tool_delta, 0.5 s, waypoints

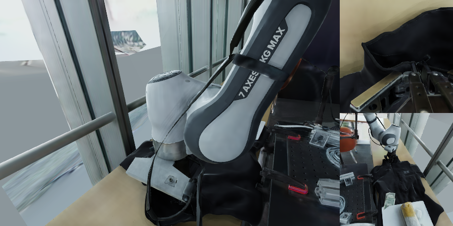R -9 411 316, 1 100 0, -86 1 51, 12. Camera 404, -3 42 91, 100 8 0

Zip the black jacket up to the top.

R499501500499501499516
